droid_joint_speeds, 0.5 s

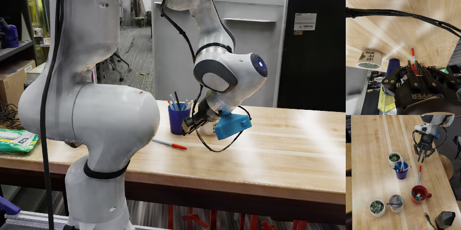R joints -6 7 -26 -143 65 128 -137, 445 -126 68, 37 56 -74, -80 60 5, 20. Camera -527 -234 529, 91 14 -38, 16 -99 0

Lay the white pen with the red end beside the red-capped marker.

[0.12, -0.27, 0.29, -0.07, -0.75, 0.55, 1.41, 0.77]
